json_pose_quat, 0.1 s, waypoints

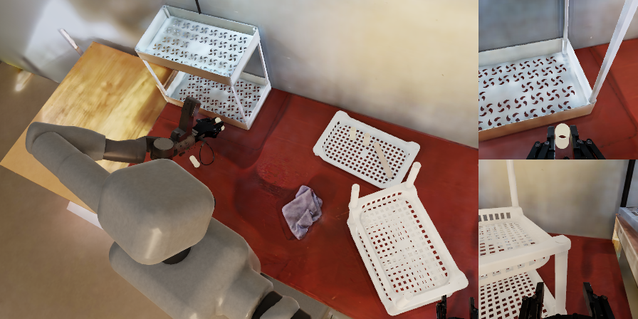R 282 -518 125, 91 40 -9, 41 -91 0, 52. L 412 333 88, 85 -4 -53, -5 -100 0, 20. Camera 0 -347 1240, 25 41 -88, 57 -80 -20
{"right": {"position": [0.282, -0.518, 0.125], "rotation": [0.140, -0.723, -0.153, -0.659], "gripper": 0.052}, "left": {"position": [0.412, 0.333, 0.088], "rotation": [0.012, 0.874, -0.024, 0.486], "gripper": 0.020}}

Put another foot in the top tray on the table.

{"right": {"position": [0.282, -0.519, 0.125], "rotation": [0.141, -0.721, -0.154, -0.660]}, "left": {"position": [0.413, 0.332, 0.090], "rotation": [0.012, 0.874, -0.025, 0.485], "gripper": 0.015}}
